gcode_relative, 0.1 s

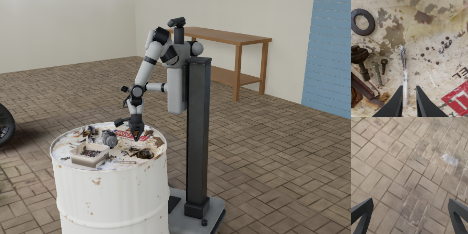R 579 -295 -87, 71 -17 -68, -1 -97 24, 89. L 39 521 43, 4 3 -100, 62 -78 0, 15. Base. Camera -841 2036 794, 38 -86 -34, -92 -40 0

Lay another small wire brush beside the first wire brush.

T1 G91 G1 X0.0 Y0.0 Z0.0 A0.0 B0.0 C0.0 S88.9
T2 G91 G1 X7.8 Y6.0 Z17.6 A0.5 B-0.3 C-1.6 S19.6
